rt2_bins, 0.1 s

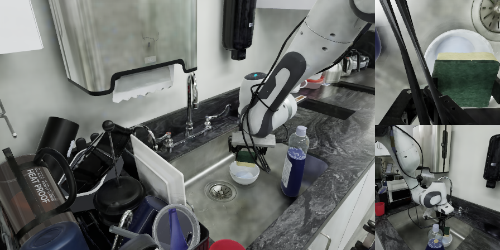R 619 -154 103, 8 -11 -99, 79 61 -1, 67. Camera 167 522 668, 67 -57 -47, -66 -75 -2

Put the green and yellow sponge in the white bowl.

0 128 128 125 129 127 129 176
